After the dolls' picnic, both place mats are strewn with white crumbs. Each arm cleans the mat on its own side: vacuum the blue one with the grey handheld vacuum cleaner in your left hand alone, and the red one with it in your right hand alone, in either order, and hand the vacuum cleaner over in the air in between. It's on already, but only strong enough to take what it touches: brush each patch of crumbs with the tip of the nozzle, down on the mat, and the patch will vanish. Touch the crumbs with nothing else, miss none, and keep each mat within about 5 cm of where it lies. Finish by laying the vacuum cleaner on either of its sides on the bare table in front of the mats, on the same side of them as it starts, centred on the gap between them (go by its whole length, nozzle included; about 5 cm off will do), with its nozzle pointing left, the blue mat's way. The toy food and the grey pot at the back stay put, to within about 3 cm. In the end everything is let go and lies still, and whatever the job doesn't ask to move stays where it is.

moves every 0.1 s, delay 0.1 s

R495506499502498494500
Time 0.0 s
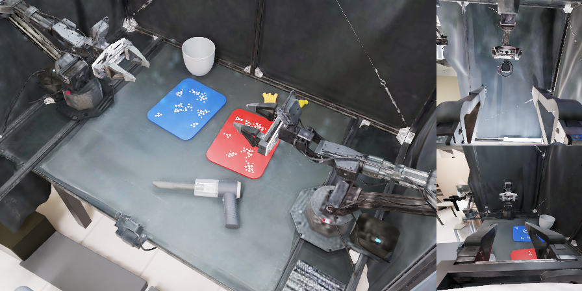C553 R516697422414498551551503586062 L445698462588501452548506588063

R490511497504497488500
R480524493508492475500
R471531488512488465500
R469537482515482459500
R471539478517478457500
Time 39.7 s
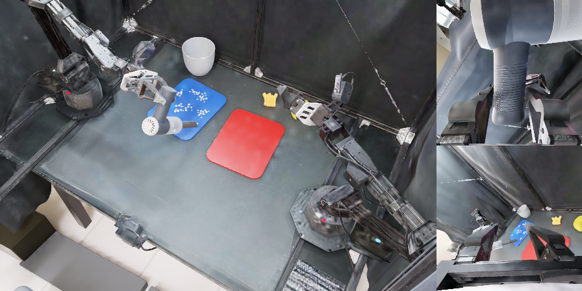C553 R547692440448501585561570536061 L468700437581504441545560566041

L498499502
L498498501
L499499501
L499499501
L499498501
L499498502
L498498501
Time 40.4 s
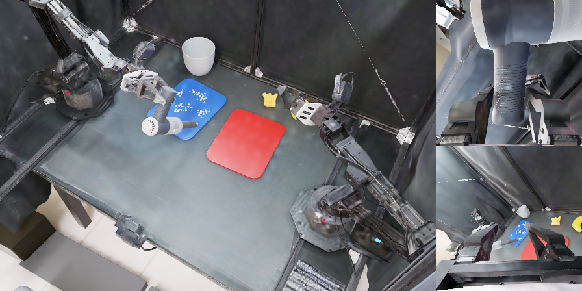C553 R547692441448501586562569537061 L468700437581505441545560566041

L498498501
L499498502
L499497501
L499498502
L499497501
L499498502
L499498502
L499498501
L494505504499499497490
L490513508498499495490
L490517509499499496490
L493517508
L496516509499499499490
L498515510499498500490
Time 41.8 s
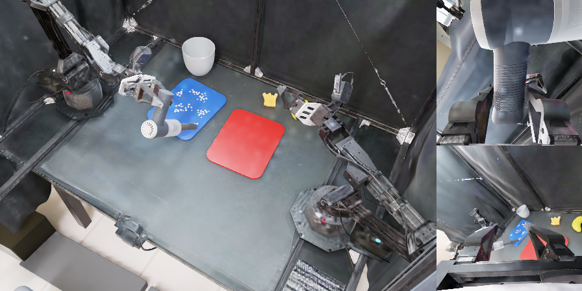C553 R547692441448501586562569537061 L465706440582501442546559566041

L499509516499496500490
L497503518499496500490
L498503524500494501490
L498505528500493501490
L498502533500492501490
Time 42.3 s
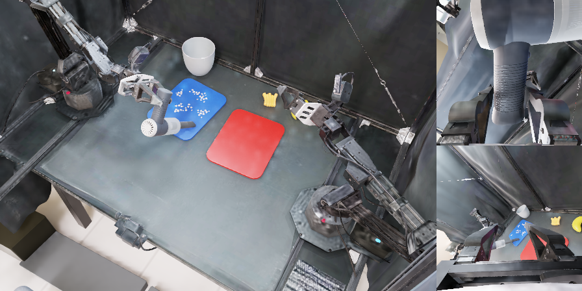C553 R547692441448501586562569537061 L464708444583500444545559567041

L497498536500492501490
L497502538500491501490
L497505536499491501490
L496505531499492500490
L497503528499492500490
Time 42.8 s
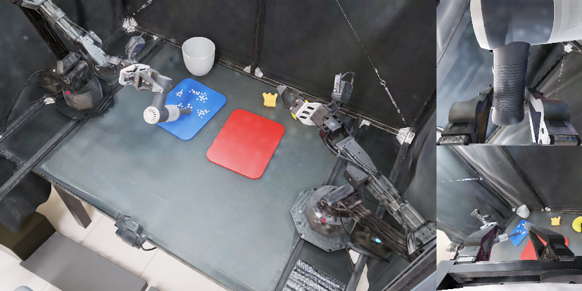C553 R547692441448501586562569537061 L463708458589501455536558573041

L482503516499498501490
L467502503499504501490
L457503494500509501490
L452506488500511501490
L474504497500505501490
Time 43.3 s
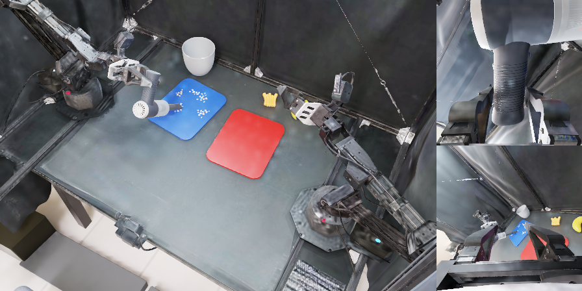C553 R547692441448501586562569537061 L453708462589500453538559572041

L497502507500498501490
L514502517500493501490
L518502519500491501490
L518501518499491501490
L515502516499492501490
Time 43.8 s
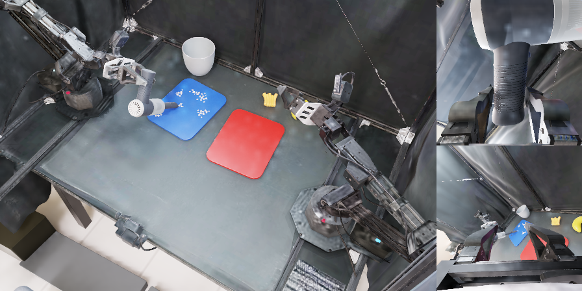C553 R547692441448501586562569537061 L452708465590500456536558573041

L512490514499494501490
L510479513500495501490
L516475498500499500490
L522475482499503498490
L530484467499505499490
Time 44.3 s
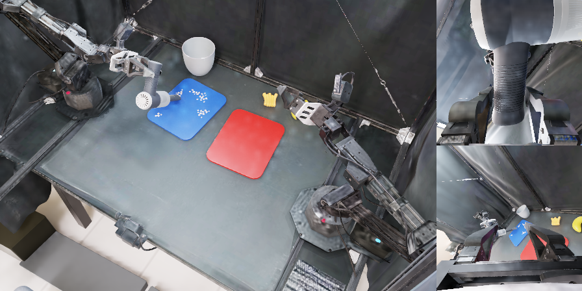C553 R547692441448501586562569537061 L458703468592502461530559575041

L535491459499507499490
L534487459499507498490
L531481465499505498490
L519491477499503498490
L508503488
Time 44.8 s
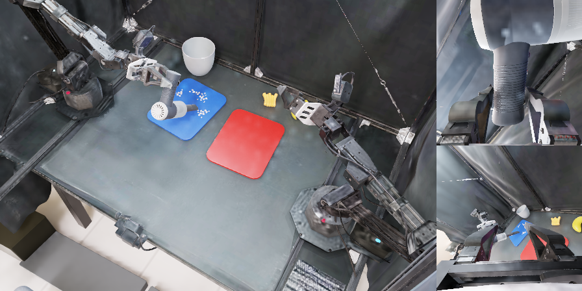C553 R547692441448501586562569537061 L472701453589503454536559573041

L502504496
hold
L498499500
L498497500
L498499500
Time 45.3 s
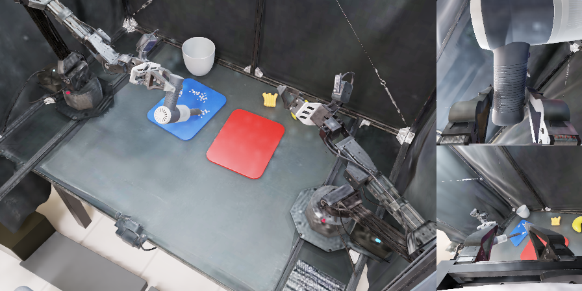C553 R547692441448501586562569537061 L473702451588501453537559572041

hold
L498499500
L498499500
L498498500
L499498501
L499498500
L499497500
L499498499
L499498500
L500502498499501499490
L502507496498501499490
L503513500498500499490
L502517504499499500490
L502517508499498500490
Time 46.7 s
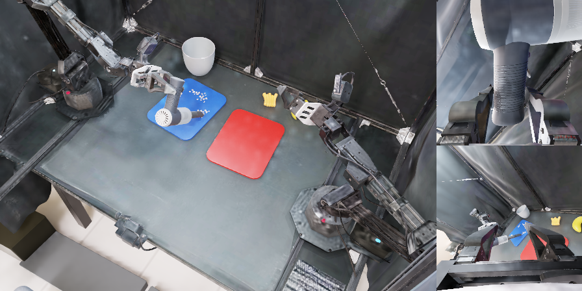C553 R547692441448501586562569537062 L474704451588499453538559571041

L503517512499496501490
L504511516499495501490
L505505519500495501490
L508505526500493501490
L509503532500491501490
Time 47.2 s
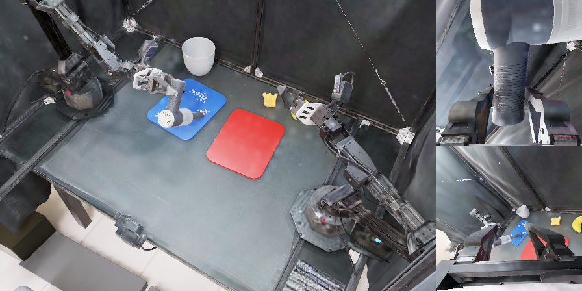C553 R547692441448501586562569537062 L474708455590498456536559572041

L511503538500489502490
L512503542500488502490
L512503541500488501490
L510504538499489501490
L499505532499491501490
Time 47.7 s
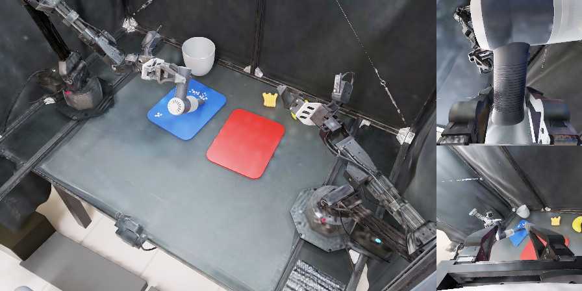C553 R547692441448501586562569537062 L479708467595499468526559577041

L489506528499493501490
L483505526499494501490
L482506527499494502490
L478505518499496502490
L473505510500499502490
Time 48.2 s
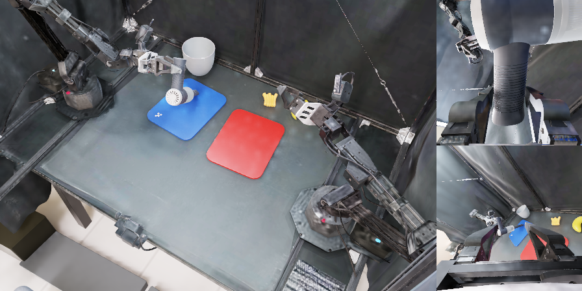C553 R547692441448501586562569537062 L474708479597498478519559579041

L466506503499502502490
L462506499499503502490
L463505497500504502490
L466505496500504502490
L470505491500506502490
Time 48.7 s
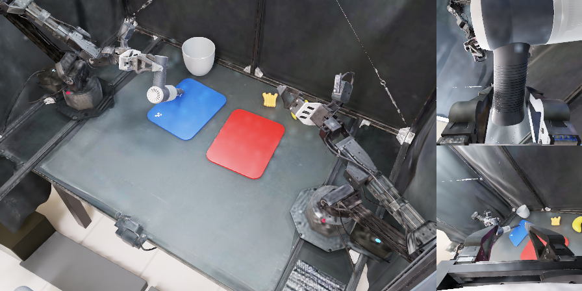C553 R547692441448501586562569537062 L461708480597498476521559578041

L473504483500509502490
L470502476500513502490
L467498473500515502490
L471500469502516505490
L476503464505517508490
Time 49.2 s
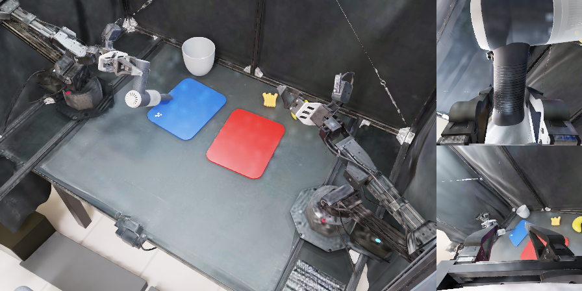C553 R547692441448501586562569537062 L445707472592498460533559573041

L478507462505518509490
L478506463504517507490
L479505468503515506490
L480505472503514507490
L483502478502511506490
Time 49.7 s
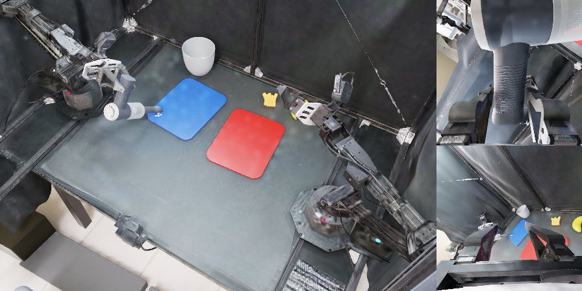C553 R547692441448501586562569537062 L435710456578509438547556568041

L486501482501509506490
L489489486500507505490
L491477488500506505490
L496461493498503501490
L501451497496501498490
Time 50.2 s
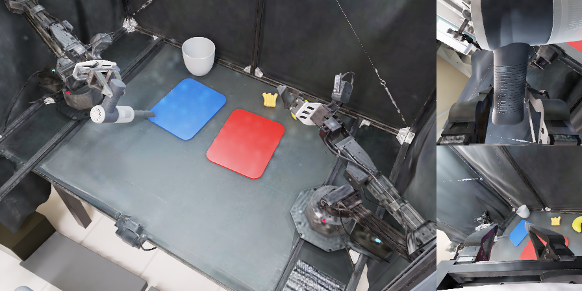C553 R547692441448501586562569537062 L428706450569515429553557563041

L504470500494499495490
L507491502492497494490
L506501502495498496490
L505505502
L504505501
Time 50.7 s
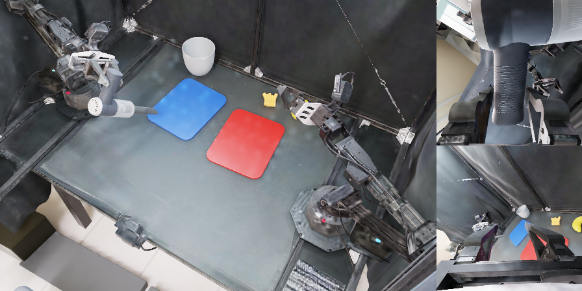C553 R547692441448501586562569537062 L429697450570503429557559558041

L504504500
L504504500
L504504500
L504503500
L504504500
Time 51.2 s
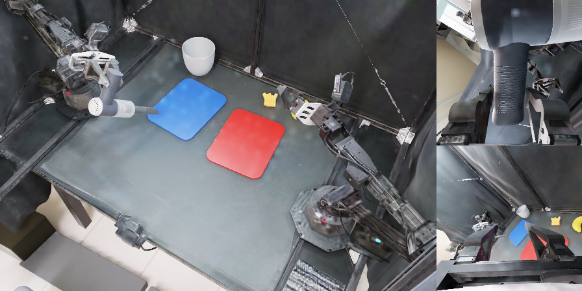C553 R547692441448501586562569537062 L429697450570503429557558558041

L503503500
L502502500
L502502500
L502502500
L502501501
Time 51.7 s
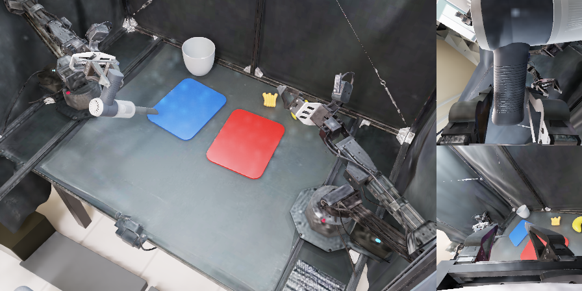C553 R547692441448501586562569537062 L429697450570504429556558559041

L502502500
L502502500
L502501500
L502501501
L502501501
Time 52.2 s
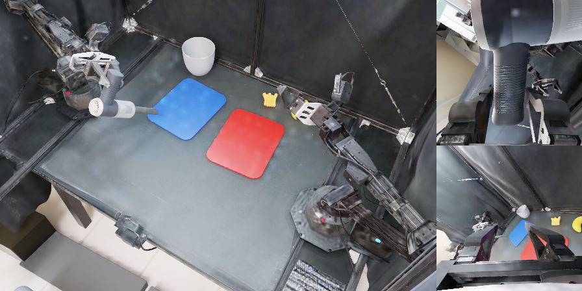C553 R547692441448501586562569537062 L429697450570504429556558558041

L502501500
L506496498500499503490
L509490496501499505490
L517478490502498510490
L523468484503498514490
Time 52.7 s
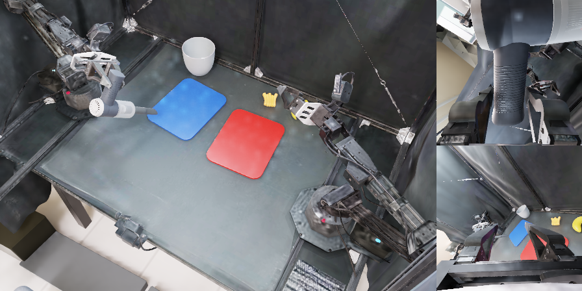C553 R547692441448501586562569537062 L431696449570508429553560560041

L532466476505497520490
L538467470506496525490
L547479466506493529490
L551489464507491530490
L554502464508489530490
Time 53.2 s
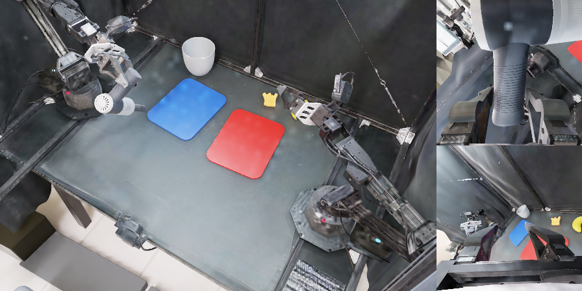C553 R547692441448501586562569537062 L447687436566539436526569568041

L554509465508488529490
L553518469509486528490
L551523472509485527490
L548529476509484526490
L545532479509483524490
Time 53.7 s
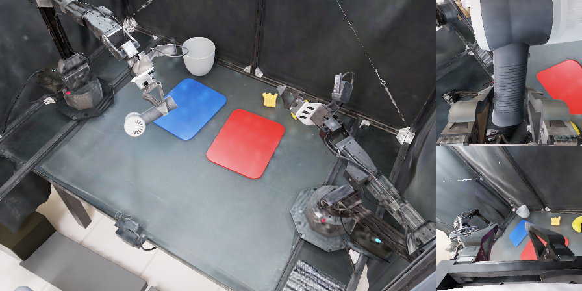C553 R547692441448501586562569537062 L472698421550574456480560578041

L541539484510482523490
L537542487511481523490
L531545493511480521490
L527545496511480520490
L521546501511481518490
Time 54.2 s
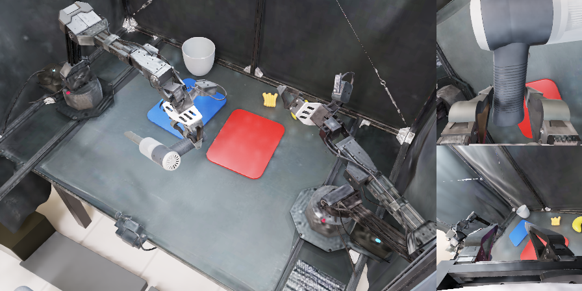C553 R547692441448501586562569537062 L490724414526595482440530574041

L516545504511482516490
L510538506509485512490
L506532507508488508490
L503523505505492504490
L502517504502495502490
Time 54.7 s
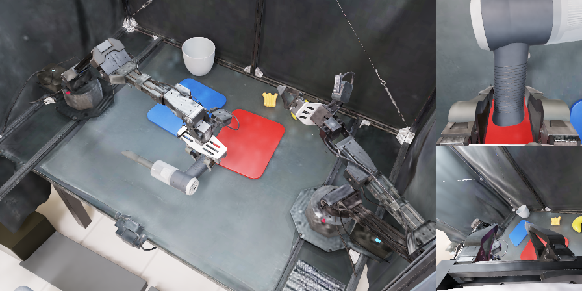C553 R547692441448501586562569537062 L495749415507600501422505562041

L501510503
L500509504500498500490
L500502504
L499498503
L499492504
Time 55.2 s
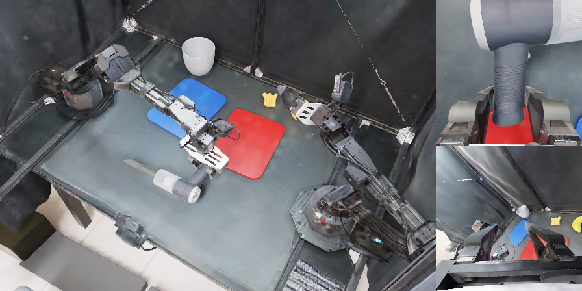C553 R547692441448501586562569537062 L495760416504600504420501560041

L499489504
L500487504
L500486504
L500486504
L499486503
L499486503
L500485504
L501485504
L500486504
L500485504
L499486503
L499486503
L500486504
L499486504
L500485504
L500488504500498500490
L500491504
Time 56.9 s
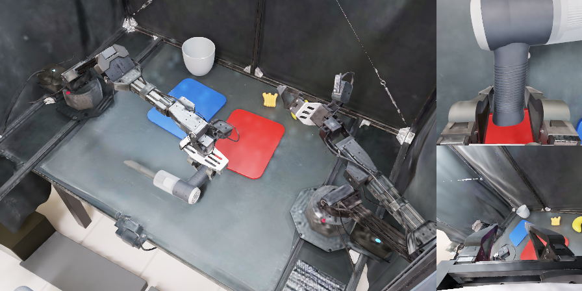C553 R547692441448501586562569537062 L495762416504600505420500560041

L500495504500498502490
L501498503500498502490
L501500503500498502490
L502499503500498502490
L501496502
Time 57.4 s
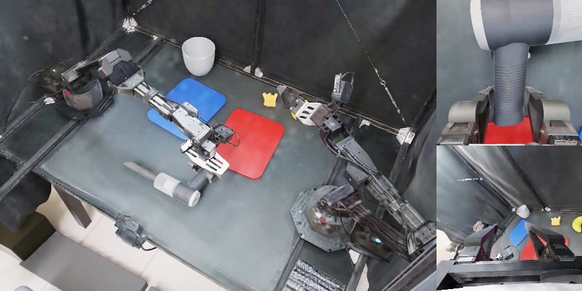C553 R547692441448501586562569537062 L495768417499600507419496559041

L501492501
L501489501
L502487502
L501487502500498500522
L500486502500498500522
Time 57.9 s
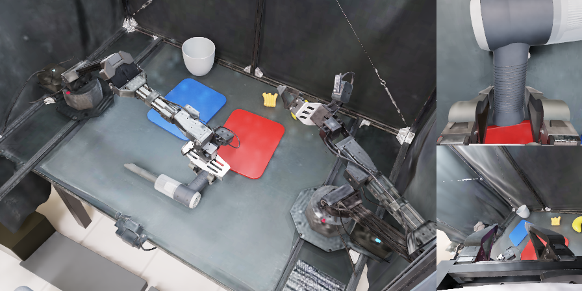C553 R547692441448501586562569537062 L495770417498600506419495559042

L500487502499499499519
L501486502
L501486502
L501484503
L501483504
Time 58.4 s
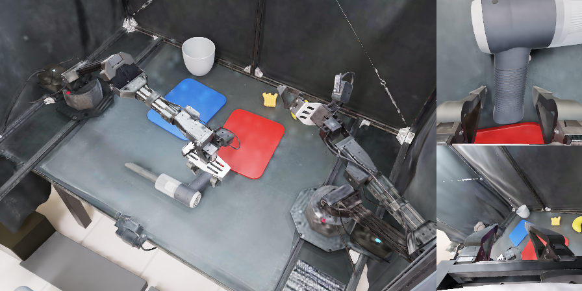C553 R547692441448501586562569537062 L495771416498600506419495558062

L500479503
L500473502
L501459501498498497500
L501447500496498495500
L497432503495499494500
L491425507496499494500
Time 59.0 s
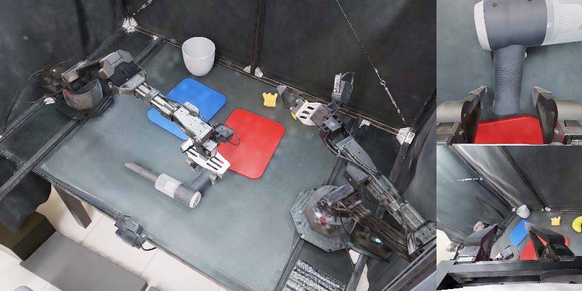C553 R547692441448501586562569537062 L495765417499600505419496558062

L481427514497499496500
L472433520498499498500
L474446519
L478457515
L486471510
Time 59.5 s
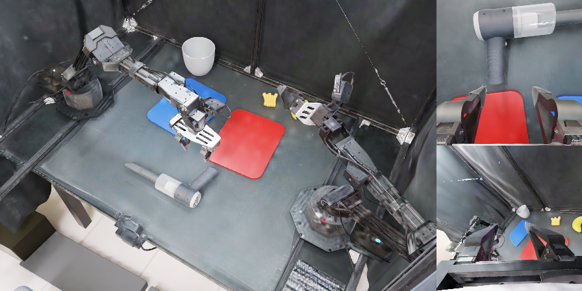C553 R547692441448501586562569537062 L488743422502600502419501558062

L490479505
L493483503
L494484502
L494482502
L494483502
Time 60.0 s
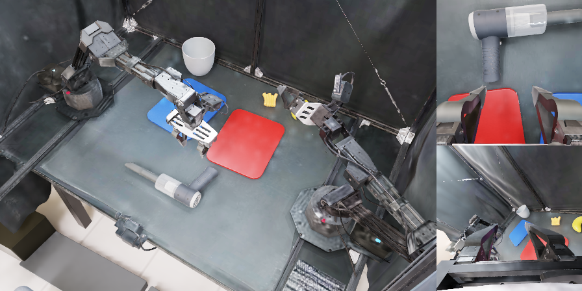C553 R547692441448501586562569537062 L487741423502600503419500558062

L494482502
L494483502
L494483502
L496487502
L496490502
L496490501
L496490501
L497490502
L497491502
L497490501
L496490501
L497490501
L497490502
L497490502
L496490501
L497489501
L497490501
L497489502
L497489500
L497490501
L497490501
L497490501
L497490501
L498489502
L497490501
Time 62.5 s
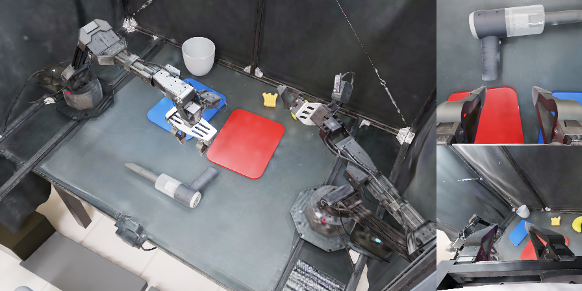C553 R547692441448501586562569537062 L486739424503600502418501558062

L498493501
L498493501
L497495501
L497494501
L497493500
L498493501
L498494501
L498493501
L497494500
L498494500
L498494501
L498494501
L498494501
L498494501
L498496500
